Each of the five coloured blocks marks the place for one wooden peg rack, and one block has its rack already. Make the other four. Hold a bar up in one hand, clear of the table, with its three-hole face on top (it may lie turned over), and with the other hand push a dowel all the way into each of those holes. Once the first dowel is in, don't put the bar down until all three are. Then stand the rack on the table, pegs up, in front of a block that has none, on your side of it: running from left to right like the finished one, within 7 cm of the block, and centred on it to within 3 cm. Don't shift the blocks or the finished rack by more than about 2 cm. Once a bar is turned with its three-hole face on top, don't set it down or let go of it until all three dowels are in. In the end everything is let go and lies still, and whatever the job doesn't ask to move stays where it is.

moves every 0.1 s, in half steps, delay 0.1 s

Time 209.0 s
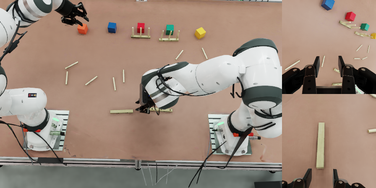C566 R498777352441581498499502600040e590635328 L430710443547587516582451527040e380625317

R488482490504496504500e508494494
R482480494502496506500
R480480494500496506500
R480480494500496506500
R480480494500496506500
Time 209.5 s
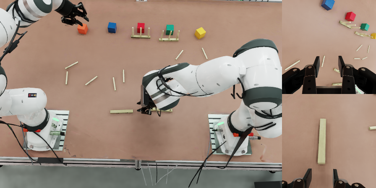C566 R500778351442581499498500600040e591634327 L430710443547587516582451527040e380625317

R480480494500496506500
R480480494500496506500
R480480494500496506500
R480480494500496506500
R484486494500496506500
R488492496
R490498498
R492502500
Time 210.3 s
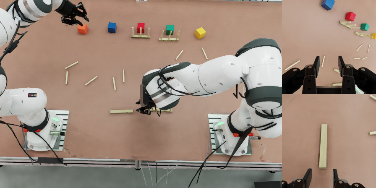C566 R498775351440580498498500600040e592634327 L430710443547587516582451527040e380625317

R492502500
R492502500
R492502500
R492502500
R494502500
R496504500
R498504500
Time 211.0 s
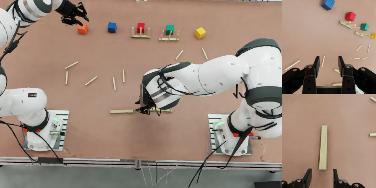C566 R498775351439579498497500600040e592634327 L430710443547587516582451527040e380625317

R500504500
R500506500
R500506500
R500506500
R500506500
R500506500
R500506500
R482524498
R468538496
R464542496
R460550500
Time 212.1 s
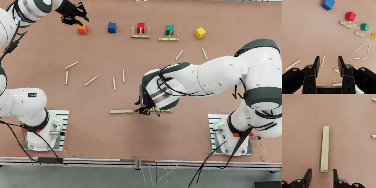C566 R496776349439579497496501600040e591635327 L430710443547587516582451527040e380625317

R462552504
R464546506
R472542508
R478536508
R482532506
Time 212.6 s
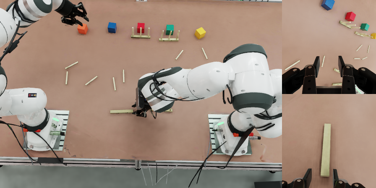C566 R493783349439579496495501600040e584639325 L430710443547587516582451527040e380625317

R486528506
R486528506
R486524506
R486520506
R488518506
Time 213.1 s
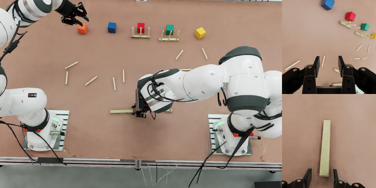C566 R492787349439579496495501600040e581641325 L430710443547587516582451527040e380625317

R488516504
R488514504
R488512504
R488510504
R488510504
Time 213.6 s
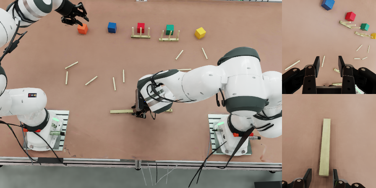C566 R492788349439579496495501600040e580642325 L430710443547587516582451527040e380625317

R490510504
R494508504
R496506504
R498504502
R498502502
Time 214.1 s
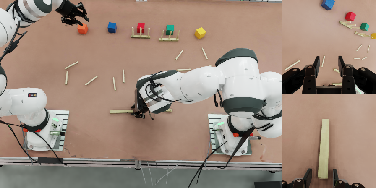C566 R491789349439579497496501600040e579643324 L430710443547587516582451527040e380625317

hold
R498502502502502498460
R498502502502502498460
R498502502502502498462
R500502502502502498477
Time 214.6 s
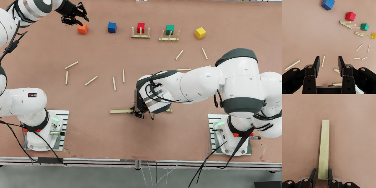C566 R491789349439579497496500600020e579643324 L430710443547587516582451527040e380625317

R502502504502502498483
R502502504502502498484
R502502504500502498484
R502502504
R502502504
R502502504
R502502504
R502502504
R502502504
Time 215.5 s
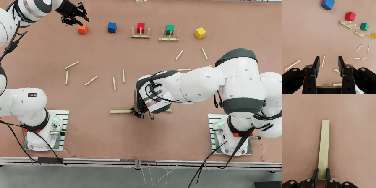C566 R490789349439579498496500600017e579643324 L430710443547587516582451527040e380625317

R502502502
hold
hold
hold
hold
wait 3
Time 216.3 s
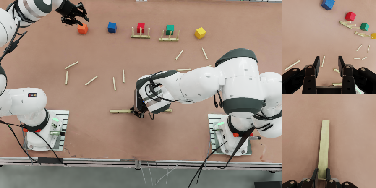C566 R490789350439579498497500600017e579643324 L430710443547587516582451527040e380625317

hold
hold
hold
R502472498 L516498498
R502442500 L532496494
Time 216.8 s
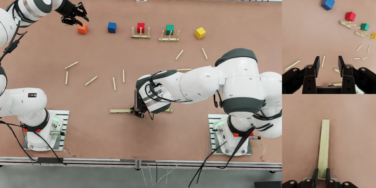C566 R490789350439580498497500600017e579643324 L430710443547587516582451527040e380625317

R502412500 L546496492
R500416498 L542496494
R504404512498496512490 L548496494
R514402528498494518490 L556496495
R526414532496494518490 L556496497
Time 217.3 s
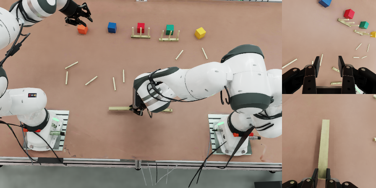C566 R489780352440580500498499600017e584639326 L436710442546587515583451527040e381625317

R536422546494492524490 L560496497
R541430554492488530490 L560496499
R545434562492484534490 L560496499
R549438568492484536490 L560496499
R547438568494484538490 L560498497
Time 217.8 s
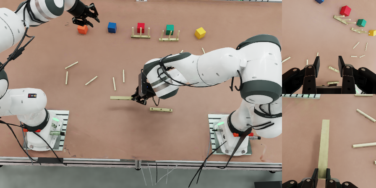C566 R493771365431573497496501600017e592634332 L445709440546587515583451527040e381625317

R545436564494484538490 L560498497
R536446538496488530490 L546498498
R536446536496488530490 L546498500
R534444538496486532490 L546498500
R536440548496484536490 L554498499
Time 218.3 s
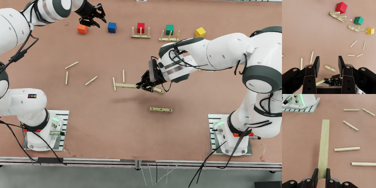C566 R498766379421560491492504600017e598632339 L454708439547587515583451528040e382625319

R532446538498488530490 L544500498
R536448544498490530490 L546500498
R534450544498488532490 L548498498
R533448554496486534490 L554498499
R530460542498490528490 L546498498
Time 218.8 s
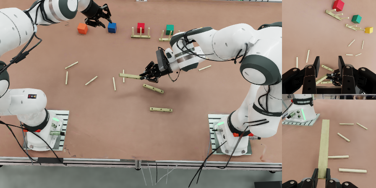C566 R503759391413546485486505599017e601632345 L461707438547587515583451528040e383625320

R529464552500490528490 L548498498
R523462556500488530490 L550498498
R523456566500486532490 L556498497
R517466554500490526490 L546498496
R519468560502490526490 L548498496
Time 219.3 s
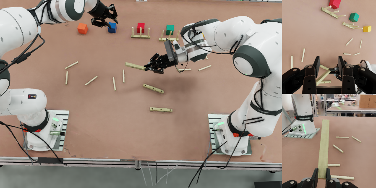C566 R509753403407531481482506598017e599634352 L469706437546587515583451528040e383625323

R519464560502488528490 L550498496
R523456570500486532490 L556498497
R519464556502488526490 L546498498
R523466562502488528490 L550498496
R523464562502488528490e467552556 L552498497
